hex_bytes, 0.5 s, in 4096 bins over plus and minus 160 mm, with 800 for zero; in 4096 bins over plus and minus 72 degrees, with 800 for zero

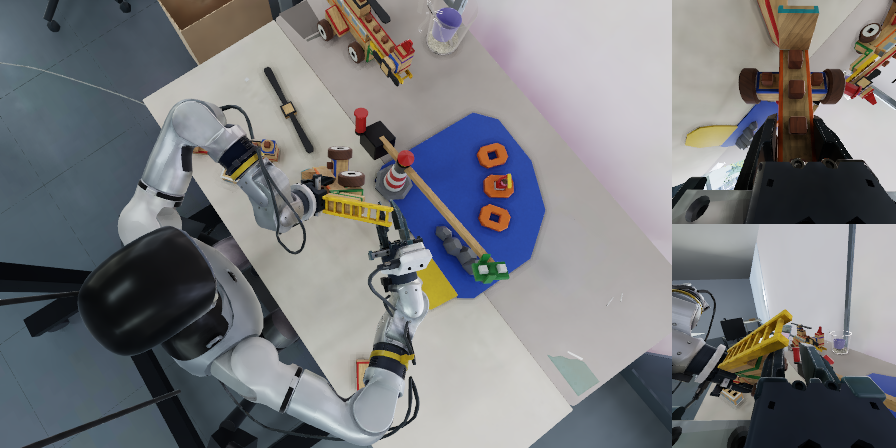R 83 636 148, -22 -19 96, 96 15 25, 16. L -14 743 214, 52 73 45, 2 -54 84, 31. Camera 900, 0 98 19, 100 0 0

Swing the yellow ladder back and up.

8CB6E57E5800800800CD4800800800800800800FFF
